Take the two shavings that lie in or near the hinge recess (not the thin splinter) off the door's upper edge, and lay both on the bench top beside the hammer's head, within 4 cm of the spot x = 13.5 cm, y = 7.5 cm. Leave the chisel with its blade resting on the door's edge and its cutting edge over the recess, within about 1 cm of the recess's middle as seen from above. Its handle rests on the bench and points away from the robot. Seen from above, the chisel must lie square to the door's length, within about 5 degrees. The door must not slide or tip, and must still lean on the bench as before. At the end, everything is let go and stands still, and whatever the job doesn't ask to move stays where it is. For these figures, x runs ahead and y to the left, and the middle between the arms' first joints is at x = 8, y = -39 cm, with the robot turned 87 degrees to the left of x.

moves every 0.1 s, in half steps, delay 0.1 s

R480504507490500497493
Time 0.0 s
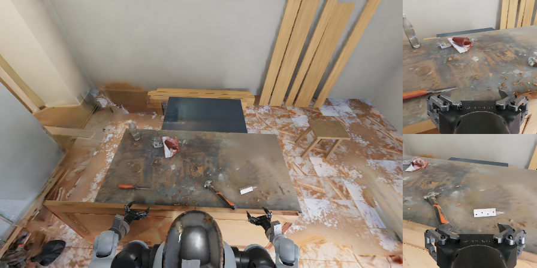C548 R585768346482557580597499522102e578729200 L416766353524555580595502470102e411722202

R462506513482500496493
R439498526476498495484e738366551
R427508523468496491488e806308617
R436522505468494491492e746334628
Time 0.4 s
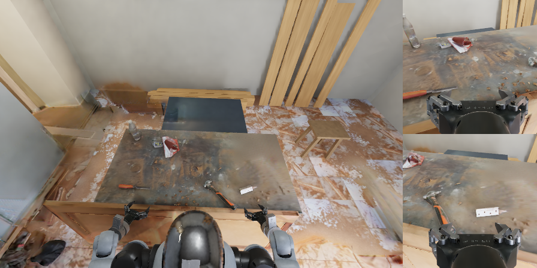C548 R579767351486566574598500519087e600718210 L416766353524555580595502470102e411722202

R424530502463494490487e713360690
R418526507462494489489e667398735
R440512510476492491492e602426689
R445506514480494490487e575360729
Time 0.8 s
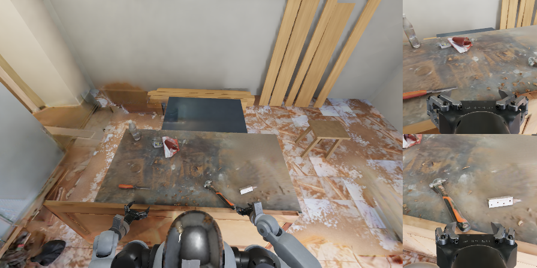C548 R566771353488581557598500520075e632691246 L416766353524555580595502470102e411722202

R437512513474500492489
R447514513477498490493e480306773
R450516513480500490488e439366721
R442520509478502491489
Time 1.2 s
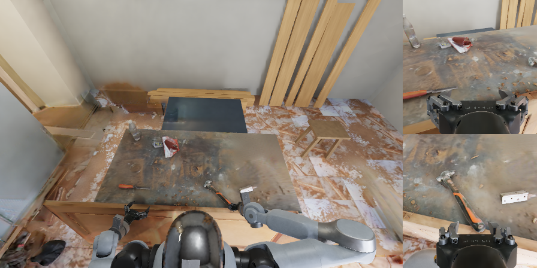C548 R555774354491589544598502517063e636666287 L416766353524555580595502470102e411722202

R434518509480500493492
R432520509484502495489
R430522507485506496490
R432524503483506498494
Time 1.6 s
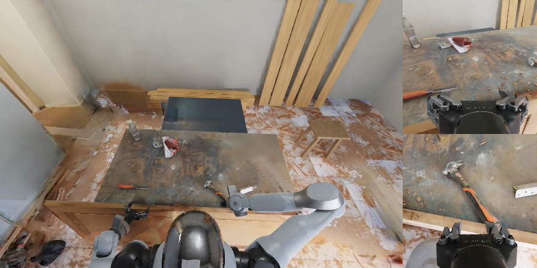C548 R541779354496596529599500513047e619657320 L416766353524555580595502470102e411722202

R432522503484506499490
R432524503486508498491e443544571
R433524501486508498494e449558561
R428526497484508499491
